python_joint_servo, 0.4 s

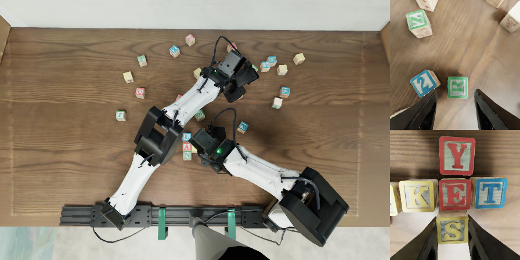R joints 48 90 46 -37 9 48, 208 -63 33, 23 0 -97, 0 -100 0, 29. L joints -38 141 121 -39 13 21, 452 -151 64, 26 -48 -84, -89 -46 -2, 43. Camera 29 18 909, 30 -1 -95, 1 -100 1
right.servo_j([0.836, 1.573, 0.804, -0.638, 0.165, 0.830])
right.gripper.move(0.029)
left.servo_j([-0.671, 2.468, 2.120, -0.680, 0.220, 0.368])
left.gripper.move(0.043)

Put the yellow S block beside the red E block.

right.servo_j([0.827, 1.591, 0.799, -0.633, 0.163, 0.836])
right.gripper.move(0.018)
left.servo_j([-0.682, 2.475, 2.116, -0.671, 0.213, 0.364])
left.gripper.move(0.044)
